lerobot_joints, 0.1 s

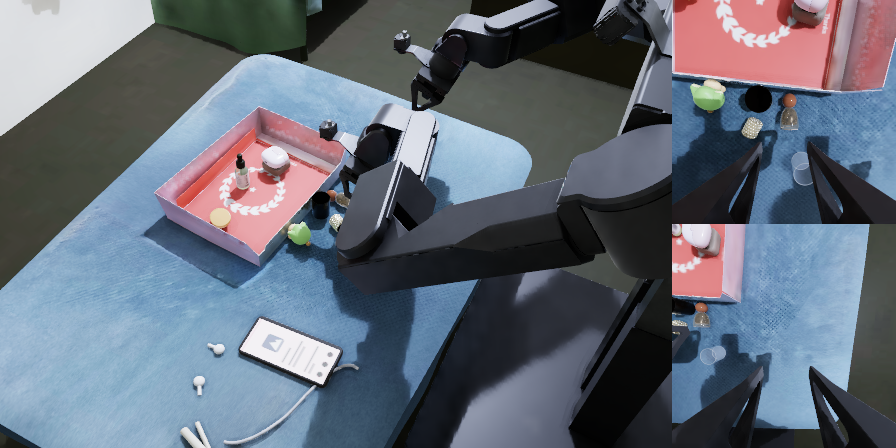R joints -47 52 68 -118 -64 -61 68, 404 -251 146, 34 2 -94, 1 -100 -2, 51. L joints 50 -2 -81 83 48 81 -73, 445 -42 76, 33 0 -94, 5 -100 1, 51. Camera 75 741 928, 31 -59 -74, -88 -47 0
{"right_j1.pos": -46.8, "right_j2.pos": 51.8, "right_j3.pos": 68.1, "right_j4.pos": -118.2, "right_j5.pos": -63.7, "right_j6.pos": -60.7, "right_j7.pos": 68.0, "right_grip.pos": 51, "left_j1.pos": 50.1, "left_j2.pos": -1.5, "left_j3.pos": -81.5, "left_j4.pos": 83.2, "left_j5.pos": 47.8, "left_j6.pos": 80.7, "left_j7.pos": -72.6, "left_grip.pos": 51}

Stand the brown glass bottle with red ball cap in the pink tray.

{"right_j1.pos": -47.0, "right_j2.pos": 52.8, "right_j3.pos": 68.3, "right_j4.pos": -118.2, "right_j5.pos": -63.5, "right_j6.pos": -61.0, "right_j7.pos": 68.0, "right_grip.pos": 50, "left_j1.pos": 49.4, "left_j2.pos": -0.1, "left_j3.pos": -82.0, "left_j4.pos": 82.0, "left_j5.pos": 47.4, "left_j6.pos": 81.0, "left_j7.pos": -71.5, "left_grip.pos": 51}
